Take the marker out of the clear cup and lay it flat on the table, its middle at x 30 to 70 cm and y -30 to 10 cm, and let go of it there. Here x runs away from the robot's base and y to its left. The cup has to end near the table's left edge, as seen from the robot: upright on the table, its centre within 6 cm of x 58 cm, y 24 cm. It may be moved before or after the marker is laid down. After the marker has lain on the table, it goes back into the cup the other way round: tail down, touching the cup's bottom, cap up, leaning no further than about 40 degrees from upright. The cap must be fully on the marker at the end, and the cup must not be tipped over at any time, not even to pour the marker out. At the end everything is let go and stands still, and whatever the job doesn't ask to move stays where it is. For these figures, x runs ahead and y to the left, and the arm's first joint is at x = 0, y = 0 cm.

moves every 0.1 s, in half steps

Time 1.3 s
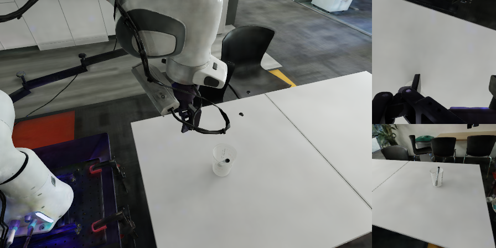C545 R489613359484598511447482583087e390507324

R515522506497486498460
R531542512495470494460
R546562518491456491460
R556574522490450490460
R559578524488446489463
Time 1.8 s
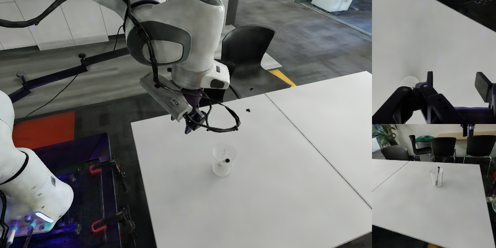C545 R494620361486599506432486572053e396507327

R564576523488446489472
R564572523488446489481
R566570522488446489491
R566570522488444489500
R566570522488444489500
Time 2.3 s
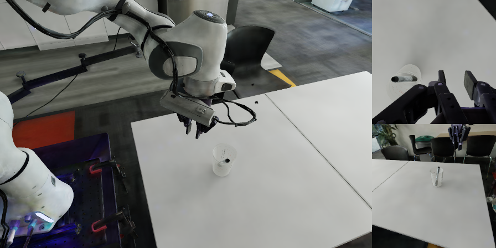C545 R503634365493600496412496547030e409510334

R566572524488444489500
R566572524490446490500
R565572526490446490500
R566572524490446490500
R562568524490448490500
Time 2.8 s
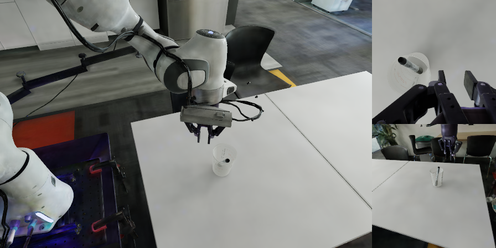C545 R513647369501599489402503517030e420515341

R556560522490454490500
R549550520491460491500
R537532514495472494500
R532524513496476495500
R529520511496478495500
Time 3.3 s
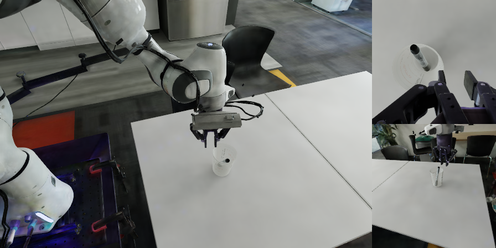C545 R519656371508599486400507498030e428519345

R528518510496480495500
R525518510496482495500
R522518511498482496500
R522518511498482496500
R520516509497484498500
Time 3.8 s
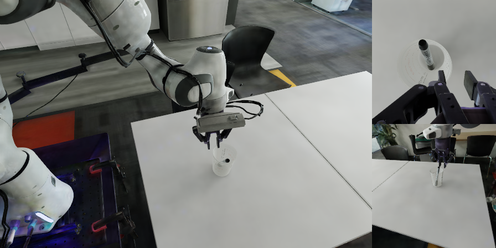C545 R522659373511598485401509489030e430521346

R520514507497486498500
R517510507497488498500
R514506505498492496500
R511502505500494497500
R509500504
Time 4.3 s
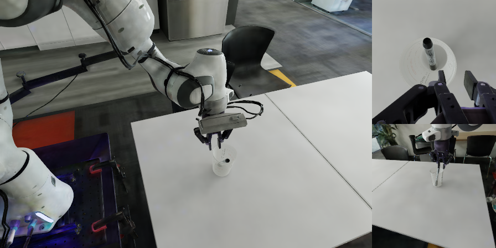C545 R523660373512598485402510485030e432522347

R508500503
R508500503
R508500503
R508500503
R508500503
R506500502
R504502501
hold
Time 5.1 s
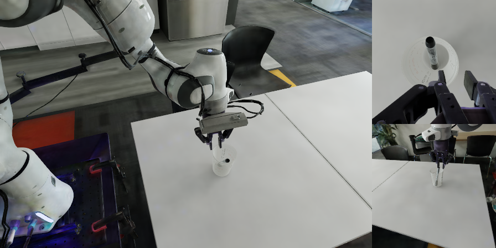C545 R524660373513598485402510483030e432522348

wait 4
R495496518485504497500
R486492537469508495500
R482514519466510496500
R481538496469512495500
R493556468480512498500
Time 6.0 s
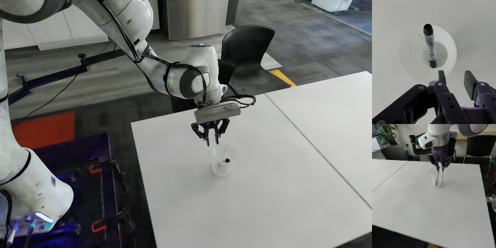C545 R521663378516595473402511482030e432524353

R504566449487512498500
R512562452493510500500
R515558464497508498500
R512540479500506497500
R511526488500506497500
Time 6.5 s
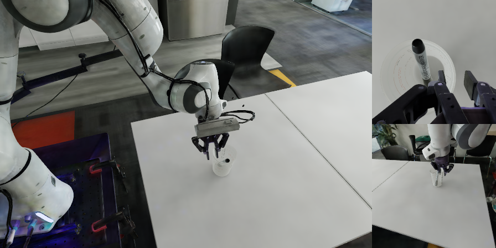C545 R522673371514594468402509483030e437530357

R507514493500506497500
R506506495500506497470
R505502493501506496470
R503500495501508496472
R502500494501508498482
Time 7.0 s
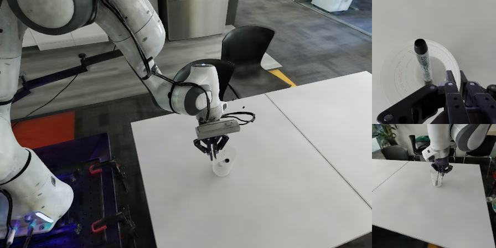C545 R523675371515594468402509483008e438531357

R502500494501506498491
R500500493501506498494
R500500493501506498494
R500500493501506498494
R500500493501506498494
R500500493501506498494
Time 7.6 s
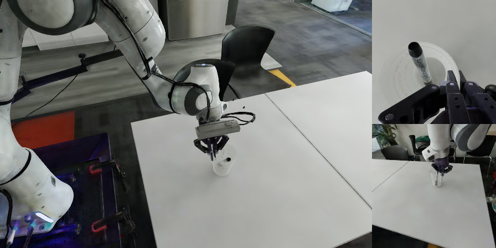C545 R523675371515594468402510483006e438531357

R499500494501506498494
hold
R498470499
R497440500
R496440502
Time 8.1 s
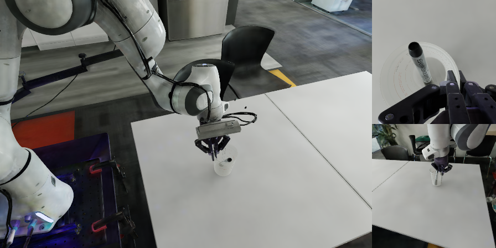C545 R524673370515594468402511485006e438530356

R493446500
R486462495
R480476493
R479484495
R482492497
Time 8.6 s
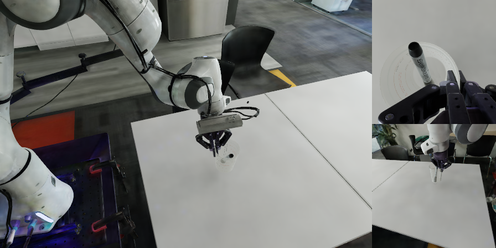C545 R525668370515593468402512487006e435528355

R488496499
R493498500
R494500501
R496500499
R496500499
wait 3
R483500527499494502494
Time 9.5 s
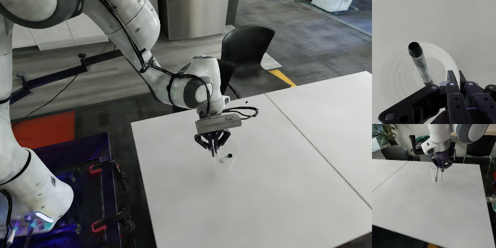C545 R523667370515593467402511486006e434527355

R471502555500490500494
R463502574500486500494
R457502585500484500494
R455502588498484499494
R457502582497486498494
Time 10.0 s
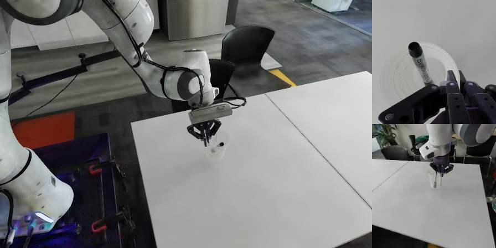C545 R516668384516594470403509476006e432527357

R458502581497488498494
R458504581498488496494
R462504578498488496494
R463504581498488496494
R463504584498488496494
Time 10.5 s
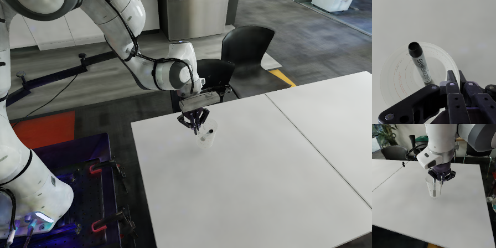C545 R507669399518594472406508466006e429527361

R466504584497490493494
R468504587497490493494
R470506589497490493494
R474508586497490493494
R488510565497494493494
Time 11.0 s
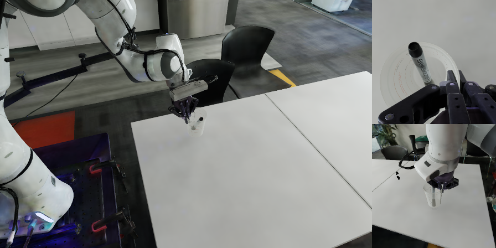C545 R498668414522594474410509457006e426527365

R494518557498496496494
R499526550498496496494
R500530549
R499530546498498496494
R502528543496498495494
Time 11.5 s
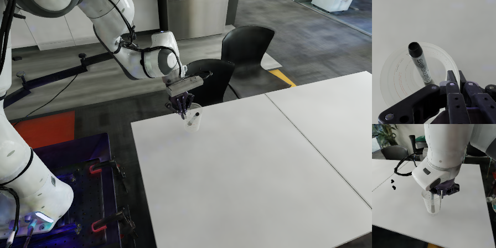C545 R495669420522594475412509453006e425528368

R506524533497500493494
R509526526497502493494
R511530520499504494494
R513534516499504494494
R513538516499504494494
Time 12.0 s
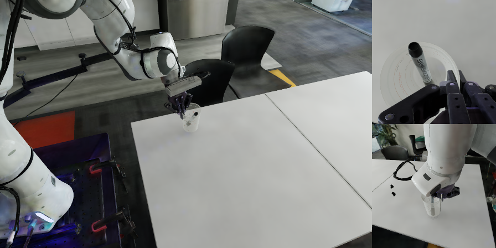C545 R494671422523594475413508452006e426529369

R515538518499504494494
R515534520501504496494
R515528520502502494494
R515522520502502494494
R515520520502502494494
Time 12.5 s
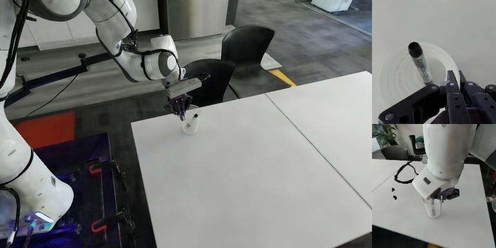C545 R494673422523594474413508452006e426531370

R515520520502504494494
R515520520502504494494
R513520519502504494494
R513520519502504494494
R513520519502502494494
R513520519502502494521
R513520519502502494521
R513520519502502494520
R513520519502504494512
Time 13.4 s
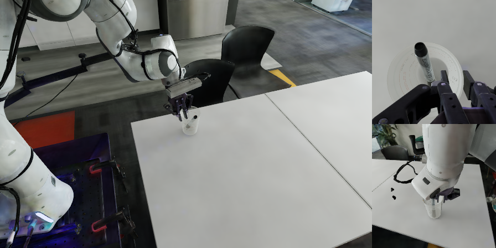C545 R494673422523594474413508452025e426531371

R510520517
R509518511
R510512507
R511510505
R508508506
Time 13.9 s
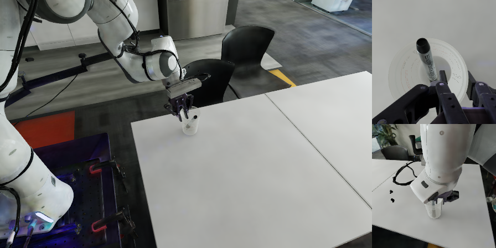C545 R495674424524594474412509453027e427532372

R508508506
R507508505
R507508505
R498476513
R489446522
R497426539499498502500
R503412548495498507500
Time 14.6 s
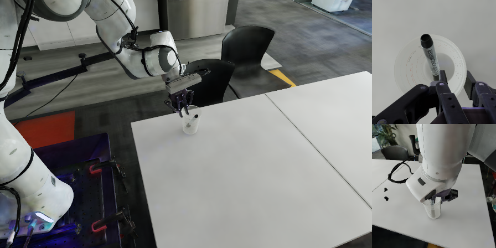C545 R495669428525593475413511452027e426531372

R511428547494498513500
R515452538494498513500
R517478529494498513500
R513496519495498514500
R512508518495498514500
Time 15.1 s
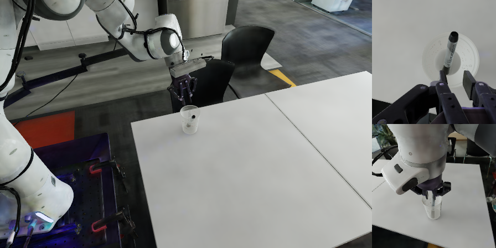C545 R499659434523593472413507451027e425531372

R510510517495498514500
R510510517496498512500
R511508520496498512500
R507506517498498513500
R504508512499500512500
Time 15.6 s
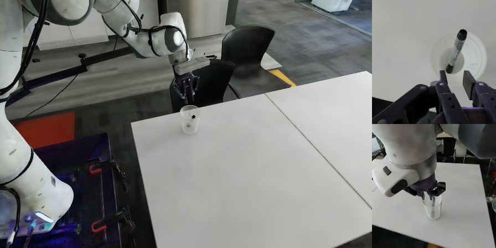C545 R501659436521593471413504450027e427534374

R500508507500500510500
R498510503499500509500
R494510501499500509500
R493508503499500509500
R493508503499500509500
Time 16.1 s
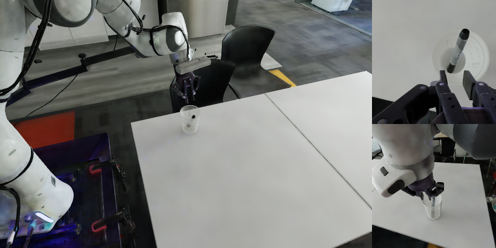C545 R502659437520593470413503451027e428534374

R493508503499500509500
R494508501499500509500
R494508501500498507500
R494508501501498508500
R498520474501510508500
R502530448503522507500
R503532443501524506500
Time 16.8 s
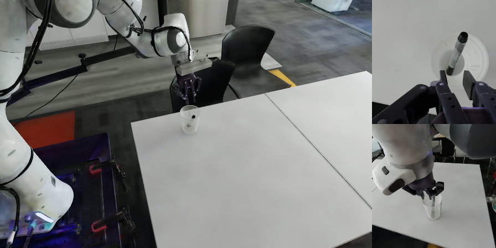C545 R502660434518593469411502454027e429535374

R503544441502522504500
R499550453502518504500
R495544469505514503500
R495546479505510503500
R495546487506506502500
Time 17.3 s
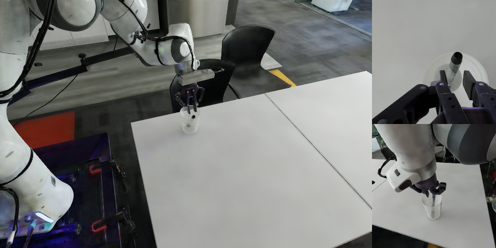C545 R504666426515593467408501461027e431536373

R495544489506506502500
R496536492506504502500
R499532492506504502500
R499528492504504501500
R500528490
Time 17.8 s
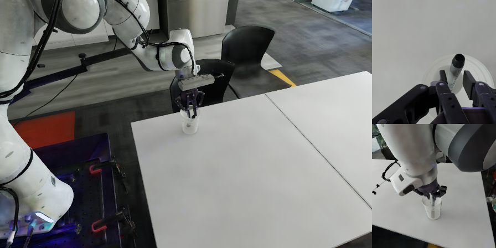C545 R504671425515593467408501462027e432538374

R500530490
R500530490
R499528492
R497522493
R499518494
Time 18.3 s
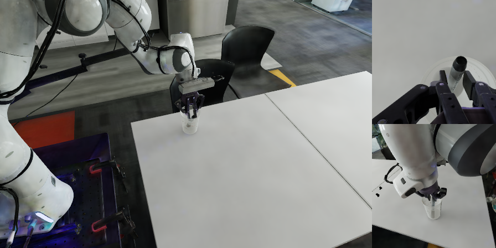C545 R504674424514593467407501462027e433539375

R499514494
R499512494
R499510494
R498510496
R498510496
R498510496
R498510496
R498510496
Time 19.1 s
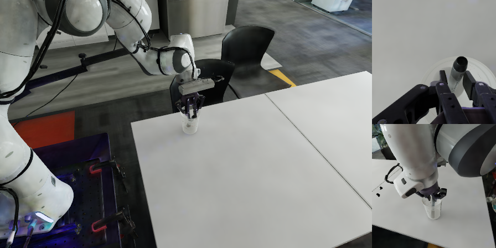C545 R504675424514594468407501463027e433539375

R498508496
R497504498
hold
hold
hold
R497500500502500501473
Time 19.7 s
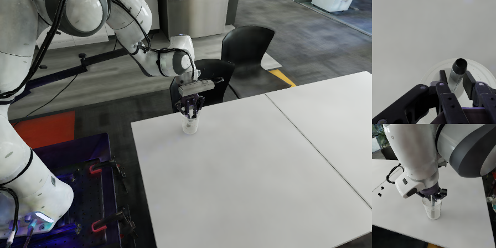C545 R504675424514594468407502463025e433539374

R497500500502500501473
R498500499500500503476
R498500499500500503484
R498500499500500503484
R498500499500500503484
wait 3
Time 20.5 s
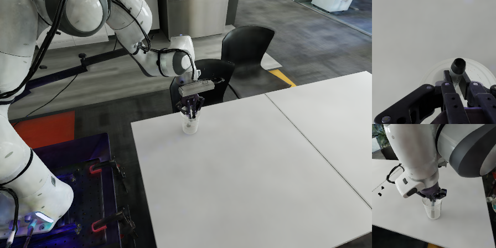C545 R504676424514594469407502463016e433539374

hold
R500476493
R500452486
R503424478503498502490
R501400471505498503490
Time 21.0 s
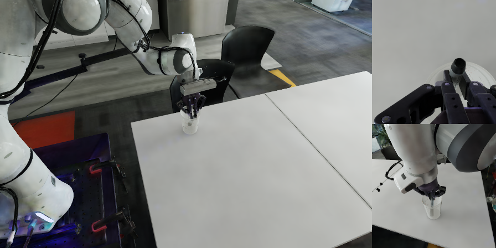C545 R506672423514595470407502464016e433537372

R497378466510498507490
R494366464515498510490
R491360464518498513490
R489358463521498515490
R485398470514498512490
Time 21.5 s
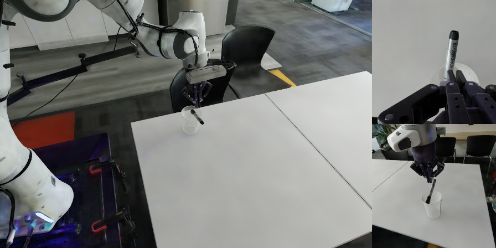C545 R509650419509598482407502464003e428526361

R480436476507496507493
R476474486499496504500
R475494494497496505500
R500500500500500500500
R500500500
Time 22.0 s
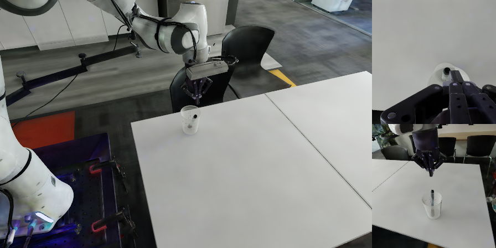C545 R508645417507599485407501464000e426522357

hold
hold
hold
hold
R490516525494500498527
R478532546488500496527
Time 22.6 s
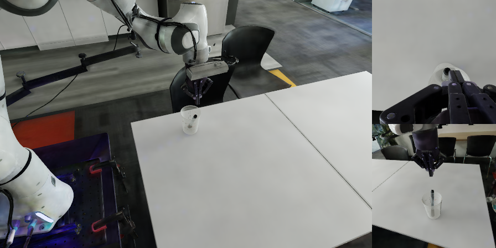C545 R508645417507599485407501464002e426522357

R477536550486500495525
R477544560483500493516
R485542560480500493507
R491540555480502493500
R501526537482502495500
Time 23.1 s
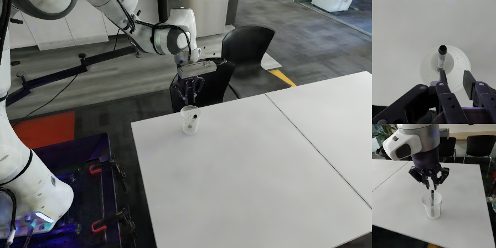C545 R501654428509597479407501463027e427527365

R505522531483502493500
R507516525483502493500
R507514522485504494500
R505512521485504494500
R507510517485502494500
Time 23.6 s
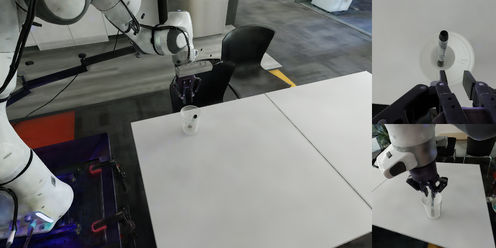C545 R499658433510596475407500463027e428531369

R508508516485502494500
R508508513485502494500
R508506513487502494500
R509506511487502494500
R511502505487502494500
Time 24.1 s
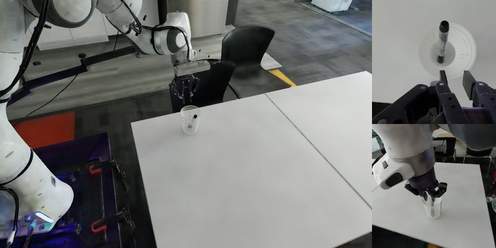C545 R498660436510596473407499463027e429534372

R513500502487502494500
R514496498489502495500
R514496498490502493500
R513494495490502493500
R513494495490502493500
R512494496492502494500
R512494496491502496500
R512494496491502496500
R512496496491502496500
R512496496491502496500
R512496496491502496500
R512496496491502496500
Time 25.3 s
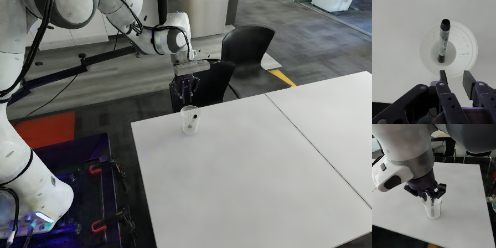C545 R498660436511595472407499463027e429535373

R511496495491502496500
R511496498492502494500
R507498500493502495500
R506500499
R504500498
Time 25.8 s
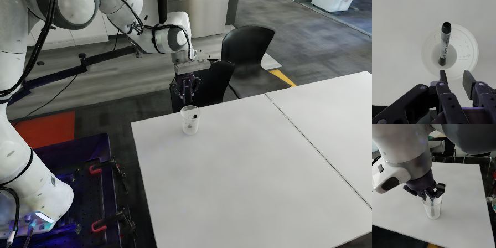C545 R499660436511594469407499464027e429535374

R504500498
R504498498
R504498498
R504498498
R515510472499486494500
R527520448501472488500
R521522449503472492500
R514534446505474493500
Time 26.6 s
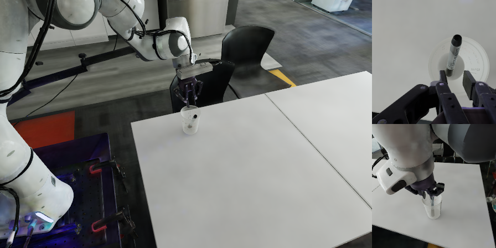C545 R503663432518593469410503457027e429535374

R508532450507476497500
R503522461507480497500
R500522468507484500500
R498522474506490502500
R498522482506492502500
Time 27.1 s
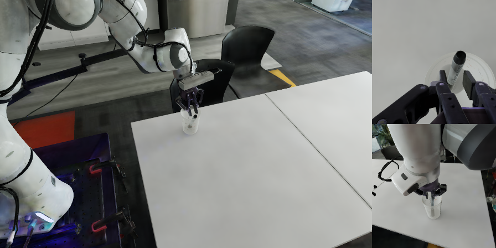C545 R505669426522593471413505451027e431536373

R498516486504492501500
R500518490504492501500
R500520493504492501500
R500522493504494501500
R500524493506494502500
